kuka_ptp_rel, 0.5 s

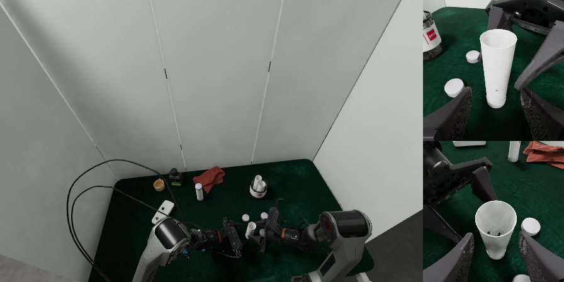R joints -1 101 -10 -63 -54 4, 223 -147 78, 42 72 -55, 86 -51 -2, 56. L joints -51 125 -46 30 -53 -8, 222 -108 64, 23 -88 -41, -97 -25 0, 61. Camera -80 37 975, 70 -4 -71, -8 -100 -3

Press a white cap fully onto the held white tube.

R: PTP_REL {A1 -10.13, A2 -16.78, A3 1.64, A4 -22.37, A5 10.80, A6 20.68}
R: GRIP(56.3)
L: PTP_REL {A1 -1.51, A2 3.34, A3 -4.92, A4 -1.58, A5 1.81, A6 0.00}
L: GRIP(62.0)
